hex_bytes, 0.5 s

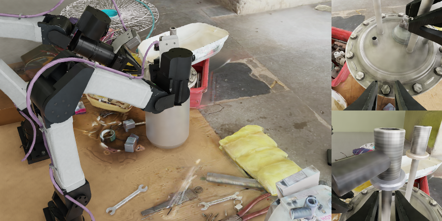R -9 561 1035, -20 5 98, 98 -4 20, 17. L -83 599 1055, 81 55 20, 23 2 -97, 19. Camera 859, 0 58 82, 100 0 0

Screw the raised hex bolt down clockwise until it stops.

800800800800800800FFF7EA853801AF0813640C87
